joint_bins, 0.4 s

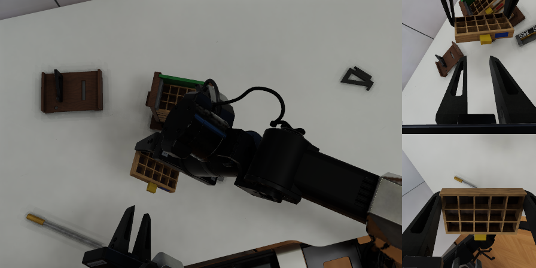R joints 52 116 -111 46 9 88, 271 54 170, 24 57 -78, -46 -64 -61, 79. L joints -79 72 -48 10 52 15, 186 106 207, 85 -34 -40, -53 -58 -63, 26. Camera 160 20 839, 19 -5 -98, -24 -97 0

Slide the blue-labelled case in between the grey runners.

133 130 123 127 121 151 101 128 128 128 128 128 128 67
